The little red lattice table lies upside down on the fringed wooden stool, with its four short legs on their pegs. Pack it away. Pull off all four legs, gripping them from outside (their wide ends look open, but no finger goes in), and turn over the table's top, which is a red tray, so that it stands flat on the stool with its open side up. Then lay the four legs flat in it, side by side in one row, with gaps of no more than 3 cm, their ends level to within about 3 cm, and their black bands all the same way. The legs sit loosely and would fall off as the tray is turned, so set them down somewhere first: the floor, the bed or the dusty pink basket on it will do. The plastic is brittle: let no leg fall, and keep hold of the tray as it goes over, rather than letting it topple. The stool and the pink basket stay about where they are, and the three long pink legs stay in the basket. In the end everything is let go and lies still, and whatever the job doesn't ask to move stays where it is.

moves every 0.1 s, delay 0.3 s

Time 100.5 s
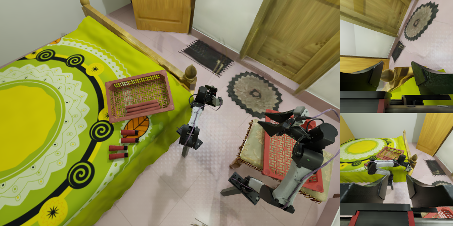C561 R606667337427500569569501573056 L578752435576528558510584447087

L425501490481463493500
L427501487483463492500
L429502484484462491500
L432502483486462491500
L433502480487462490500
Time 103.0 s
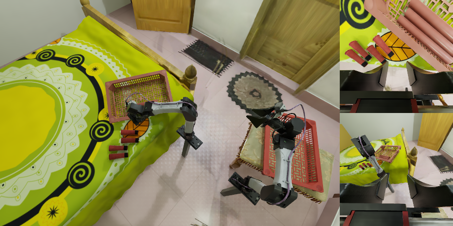C561 R613702363428497570569514571061 L441769382451582530563510577055

R532548551507505505500 L475511421501472492500
R532543545507504505500 L481514419502473491500
R530538539507504504500 L487516418503473491500
R524525528507503502500 L492528432503477490500
R519512521508502500500 L495538446503480490500
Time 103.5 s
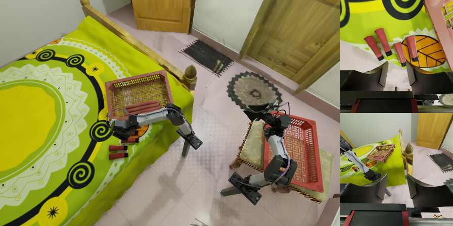C561 R624728386430491571568521570061 L420772349447584511527505596055

R512497512509502499500 L498540470503487490500
R507492507507501499500 L498536484502491492500
R504495504505501499500 L499520493501495495500
R504497504503501499500 L499507493499496498500
R504500504 L499500493498497499500
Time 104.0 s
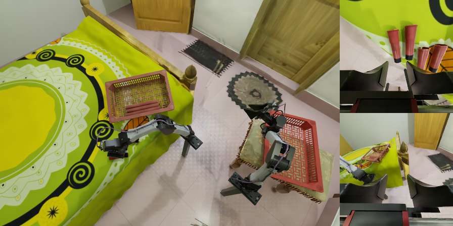C561 R631740395432487572569521569061 L414784327454589502502499600055

R504501504 L499500493
R504501504 L499500494
R503502503 L499500494
R502501502 L499502495
L501504497
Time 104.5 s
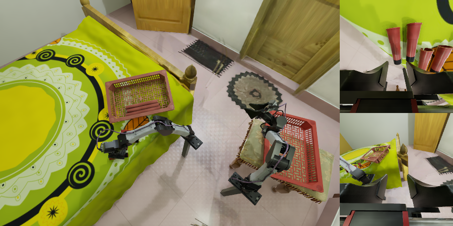C561 R631738396432485572569518570061 L414788326456590501499498600055

L503505498
L503504500
L502501500
hold
hold
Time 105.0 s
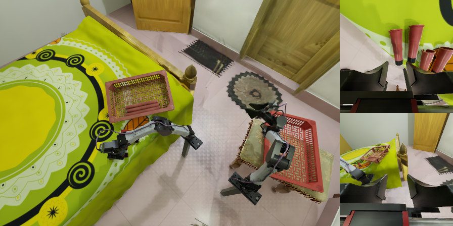C561 R632739396432485572570518570061 L413788325456590499498500600055

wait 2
L499512500501498499500
L497524501501495497500
L495535501501493495500
L493540501501491495500
L490533502500492497500
